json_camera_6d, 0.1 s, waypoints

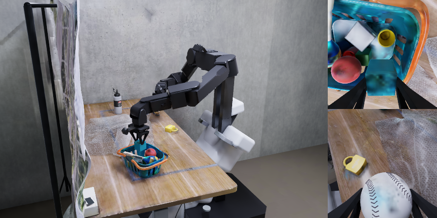R -41 -23 2066, -13 84 -52, -98 -5 16, 71. L -130 171 1542, 1 94 34, -72 -23 65, 45. Camera 824, 0 -94 -34
{"right": {"position": [-0.041, -0.023, 2.066], "rotation": [-0.110, -0.537, -0.836, -0.985, -0.054, 0.164], "gripper": 0.071}, "left": {"position": [-0.130, 0.171, 1.542], "rotation": [-0.691, 0.253, -0.677, -0.723, -0.228, 0.652], "gripper": 0.045}}

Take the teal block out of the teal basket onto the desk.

{"right": {"position": [-0.041, -0.023, 2.066], "rotation": [-0.110, -0.536, -0.837, -0.986, -0.050, 0.162], "gripper": 0.030}, "left": {"position": [-0.107, 0.120, 1.558], "rotation": [-0.781, 0.177, -0.599, -0.624, -0.261, 0.737], "gripper": 0.000}}
